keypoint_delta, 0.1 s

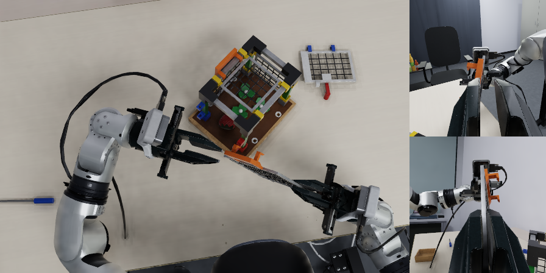R 150 717 134, -86 -46 23, 29 -6 96, 4. L 14 663 172, 94 -13 -30, -29 6 -95, 13. Camera 938, 0 96 29, 100 0 0

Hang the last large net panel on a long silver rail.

R500500500501500504499501496 L500500500501500505498501496
